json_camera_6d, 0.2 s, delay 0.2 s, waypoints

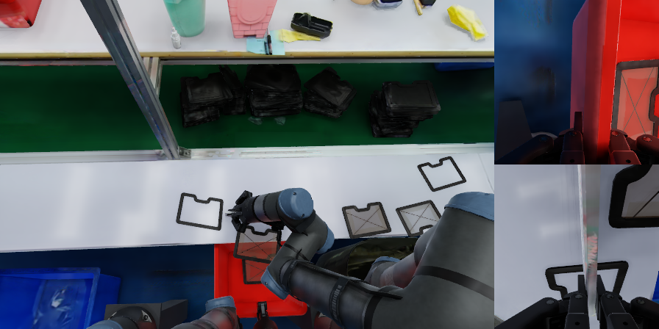R -50 160 891, -56 22 80, -19 90 -39, 8. L 44 482 913, -7 -4 100, -6 -100 -5, 15. Camera 941, 4 -38 -92
{"right": {"position": [-0.050, 0.160, 0.891], "rotation": [0.805, 0.371, 0.464, -0.191, 0.901, -0.389], "gripper": 0.008}, "left": {"position": [0.044, 0.482, 0.913], "rotation": [-0.996, 0.058, -0.070, -0.055, -0.997, -0.045], "gripper": 0.015}}

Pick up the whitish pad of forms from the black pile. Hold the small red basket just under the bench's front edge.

{"right": {"position": [-0.050, 0.160, 0.892], "rotation": [0.805, 0.370, 0.464, -0.190, 0.901, -0.390], "gripper": 0.017}, "left": {"position": [0.045, 0.481, 0.913], "rotation": [-0.996, 0.059, -0.070, -0.056, -0.997, -0.045], "gripper": 0.000}}
